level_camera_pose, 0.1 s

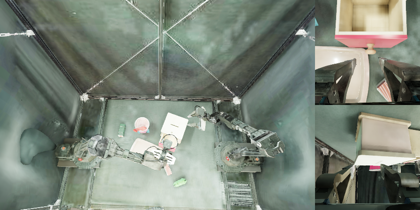R 206 1100 422, -81 58 11, -14 -1 -99, 51. L 39 1158 227, 15 87 47, 93 3 -36, 41. Camera 1237, 0 90 44, 100 0 0
R551775356419558511486499401051 L510789307515587547593503464041

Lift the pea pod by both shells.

L511787306518587547593501464041
